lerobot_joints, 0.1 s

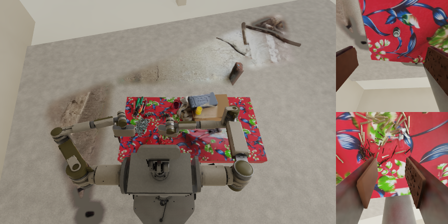R joints -20 83 -99 -108 -88 -78, 336 -30 103, -3 4 -100, -17 -98 -4, 34. L joints 15 46 -117 -90 94 -75, 301 289 121, -27 7 -96, 2 -100 -8, 84. Camera -117 -29 1349, 48 0 -88, 1 -100 1
{"right_j1.pos": -19.8, "right_j2.pos": 83.2, "right_j3.pos": -99.5, "right_j4.pos": -108.1, "right_j5.pos": -88.3, "right_j6.pos": -77.6, "right_grip.pos": 40, "left_j1.pos": 14.9, "left_j2.pos": 46.4, "left_j3.pos": -116.5, "left_j4.pos": -89.9, "left_j5.pos": 94.3, "left_j6.pos": -75.3, "left_grip.pos": 100}

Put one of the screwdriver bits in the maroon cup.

{"right_j1.pos": -20.6, "right_j2.pos": 78.5, "right_j3.pos": -100.7, "right_j4.pos": -105.7, "right_j5.pos": -83.0, "right_j6.pos": -64.8, "right_grip.pos": 32, "left_j1.pos": 14.9, "left_j2.pos": 46.4, "left_j3.pos": -116.5, "left_j4.pos": -89.9, "left_j5.pos": 94.3, "left_j6.pos": -75.3, "left_grip.pos": 100}
